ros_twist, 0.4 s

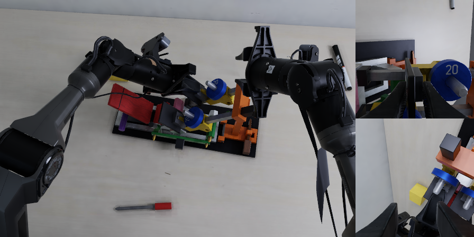R 410 -102 288, 52 38 -77, -81 -8 -58, 39. L 427 -1 164, 12 -76 -63, -4 -64 77, 19. Camera -1 -14 951, 40 4 -91, 10 -99 0

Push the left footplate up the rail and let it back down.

right_twist: {linear: {x: 0.000, y: 0.000, z: 0.000}, angular: {x: 0.00, y: 0.00, z: 0.00}}
right_gripper: {position: 0.040}
left_twist: {linear: {x: 0.004, y: 0.020, z: -0.021}, angular: {x: 0.01, y: 0.00, z: 0.01}}
left_gripper: {position: 0.025}
